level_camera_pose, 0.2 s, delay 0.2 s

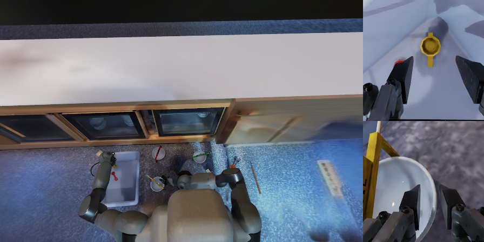R -160 1456 290, -64 74 23, 57 25 79, 22. L -563 1418 400, -22 97 14, 55 0 84, 49. Camera 1508, 1 87 50, 100 -1 0
R460864323436574523557525579022 L359854350478597514555500584049

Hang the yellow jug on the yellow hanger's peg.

R463856323436574523557525578023 L358859350478597514555500584048
